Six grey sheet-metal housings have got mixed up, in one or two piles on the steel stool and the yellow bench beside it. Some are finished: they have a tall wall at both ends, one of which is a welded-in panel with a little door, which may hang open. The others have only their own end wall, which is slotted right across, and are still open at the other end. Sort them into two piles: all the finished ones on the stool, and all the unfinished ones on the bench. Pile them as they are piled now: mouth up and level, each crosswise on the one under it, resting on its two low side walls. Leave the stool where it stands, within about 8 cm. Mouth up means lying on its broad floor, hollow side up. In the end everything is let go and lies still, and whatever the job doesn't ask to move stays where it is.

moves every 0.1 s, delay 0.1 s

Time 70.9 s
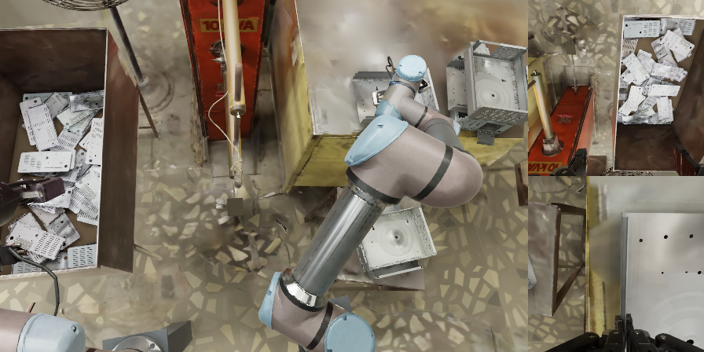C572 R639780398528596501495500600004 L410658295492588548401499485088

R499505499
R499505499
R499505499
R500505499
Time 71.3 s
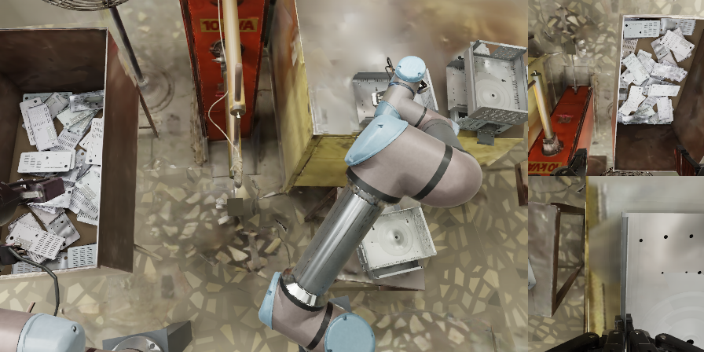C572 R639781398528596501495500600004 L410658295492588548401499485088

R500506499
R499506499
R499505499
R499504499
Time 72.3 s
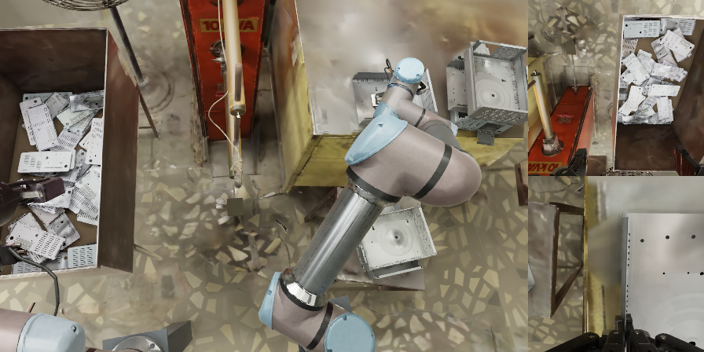C572 R639783398528596501495500600003 L410658295492588548401499485088

hold
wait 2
R500499500500500500536
R500499500500500500536
R500499500500500500536
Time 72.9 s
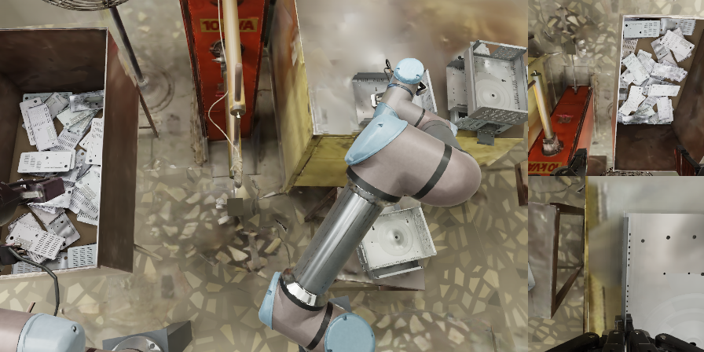C572 R639783397528596501495500600003 L410658295492588548401499485088

R500499500500500500536
R501484501500500500530
R501470501500500500514
R501448495500497500500
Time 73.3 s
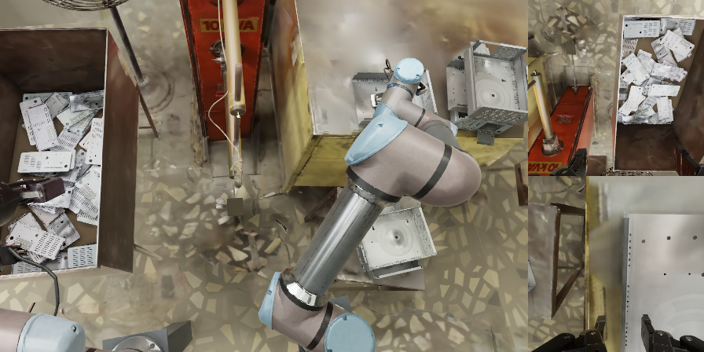C572 R638782397528596501495501600039 L410658295492588548401499485088

R502431489500495500500
R502425473500493500500
R503425457500492500500
R502444462500493500500
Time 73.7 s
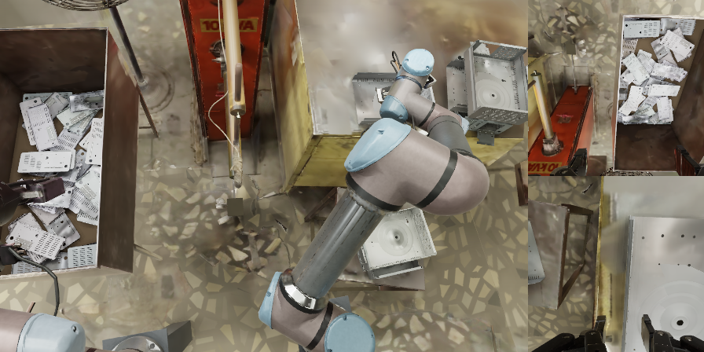C572 R639766394528596502490501600039 L410658295492588548401499485088

R502462471501495500500
R501479483
R501489491
R502494496
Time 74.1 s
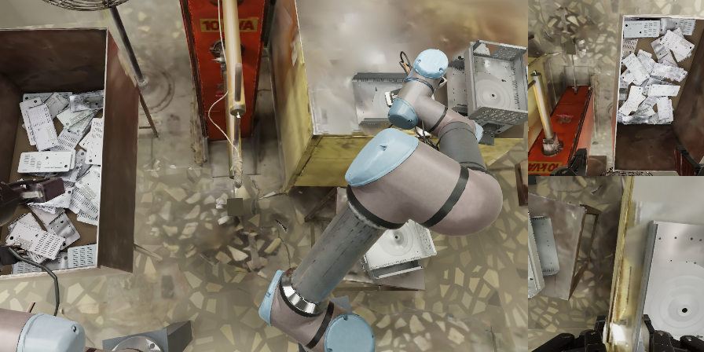C572 R639757387527596503486500599039 L410658295492588548401499485088

R502496498
R502498500
hold
hold
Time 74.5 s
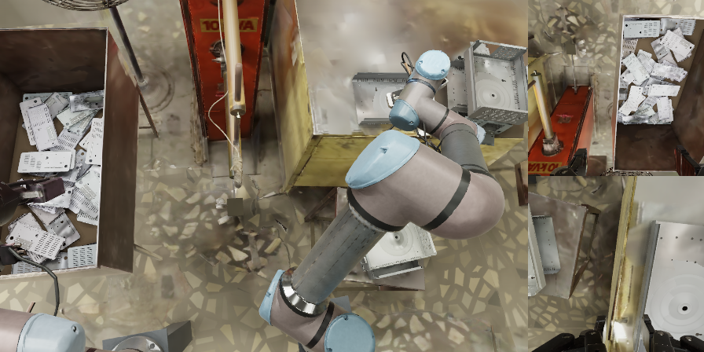C572 R639757386527596504486500599039 L410658295492588548401499485088

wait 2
R502503499
R508512493
R516525484
R526542471499499501500
R535557457
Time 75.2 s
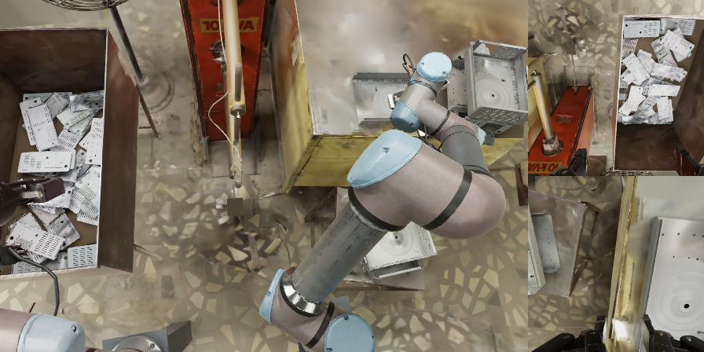C572 R642759384528596504486500599039 L410658295492588548401499485088

R543571443499499502500
R547582428
R548590413499498502500
R535571429
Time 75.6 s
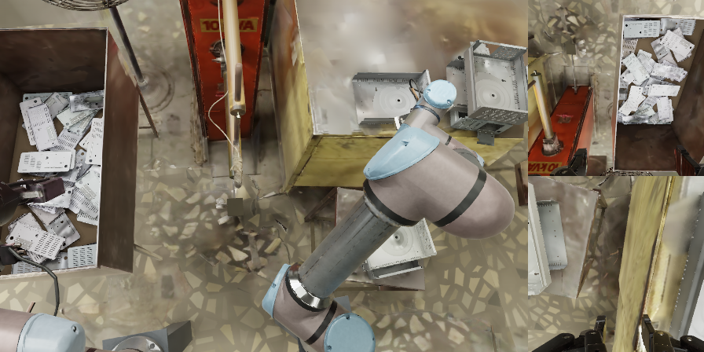C572 R653776371526596504485500599039 L410658295492588548401499485088

R532573418
R526573408499498502500
R522578392
R514561412
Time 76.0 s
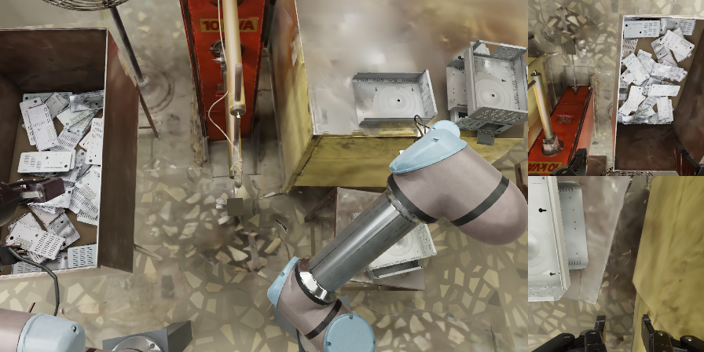C572 R661794350525597504484500599039 L410658295492588548401499485088

R507559404500498501500
R498555399
R490553389500497500500
R481548384
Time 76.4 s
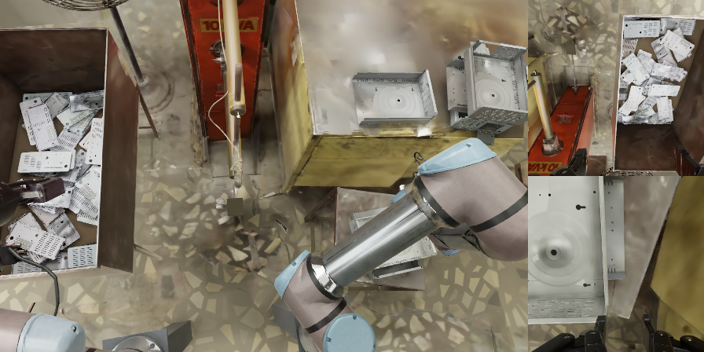C572 R663809326525597504482500598039 L410658295492588548401499485088

R473539385500497500500
R466528392
R461517401500497499500
R459508413
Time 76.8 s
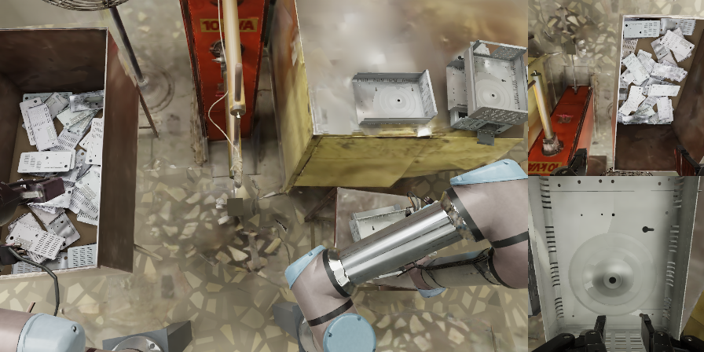C572 R657818299525597505480500598039 L410658295492588548401499485088

R459500425
R462494438500498499500
R466491450
R472491462500498499500
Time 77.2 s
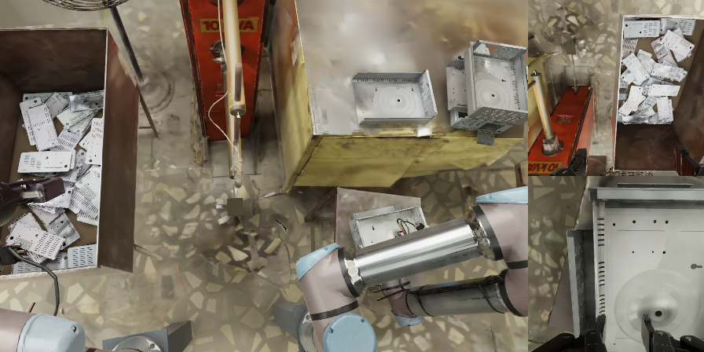C572 R648818282526596506479500598039 L410658295492588548401499485088

R479492474
R486495484
R491497491
R495499495
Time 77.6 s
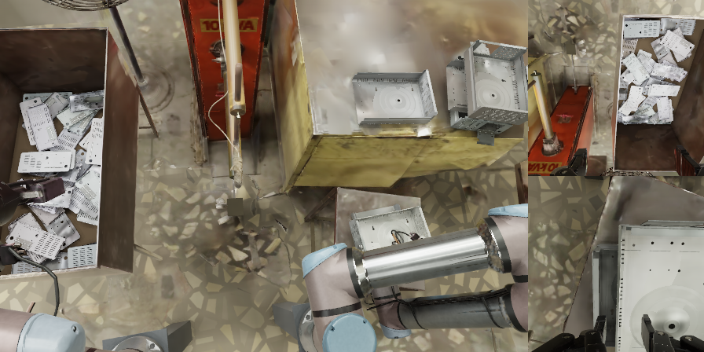C572 R644816276527596506478500597039 L410658295492588548401499485088

R496499498
R497500499
R498500500
hold
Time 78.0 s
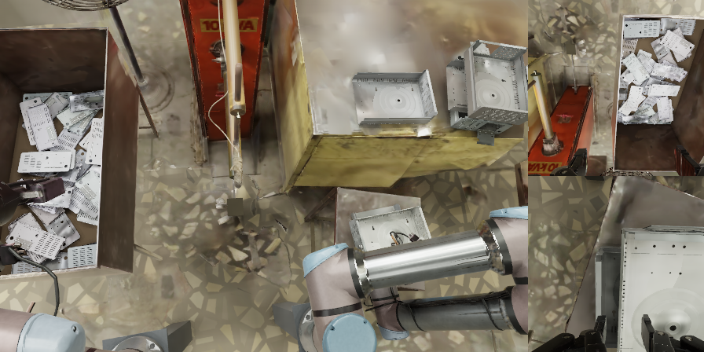C572 R643816275527596506477500597039 L410658295492588548401499485088

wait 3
R499506499500501500500
R499511499
R499515498500502500500
R500513499
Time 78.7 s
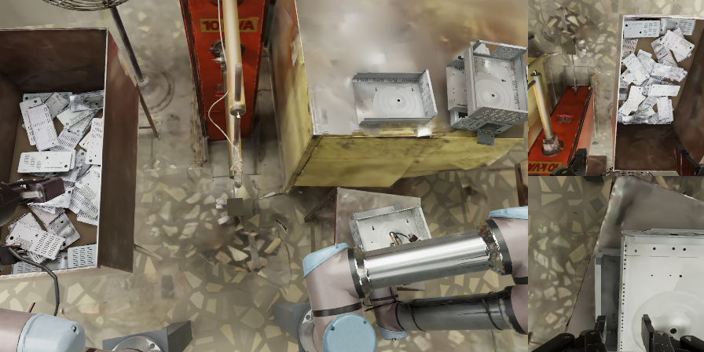C572 R643817275526596506478500598039 L410658295492588548401499485088

R501514499
R501514499
R501514499
R501513499
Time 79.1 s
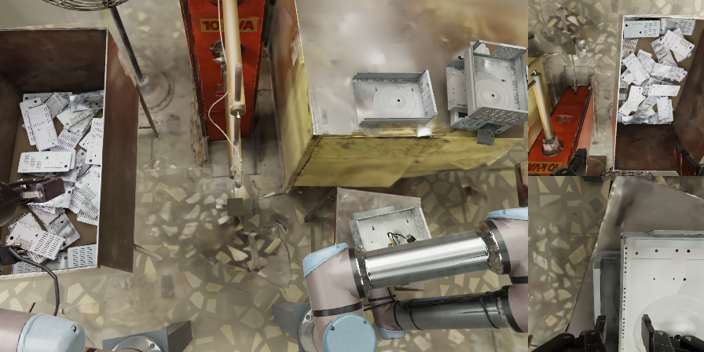C572 R643821275526596506479500598039 L410658295492588548401499485088

R501512500
R501511500
R501511500
R501510500
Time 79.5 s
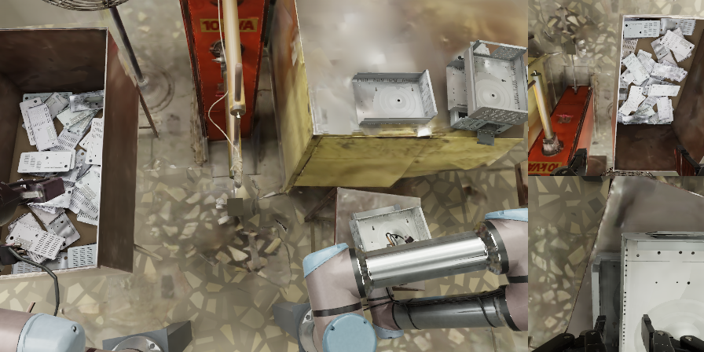C572 R643824275526596506479500598039 L410658295492588548401499485088

R501509500
R501508500
R501507500
R501506500
